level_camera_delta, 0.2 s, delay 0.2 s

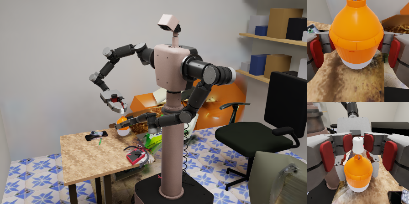R -219 717 1793, 50 23 -84, -86 3 -51, 22. L -229 843 1803, -53 50 69, 80 3 59, 73. Base. Camera 912, 0 34 94, 100 0 0

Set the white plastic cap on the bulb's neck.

R498503499500500500499 L500499501500500500499
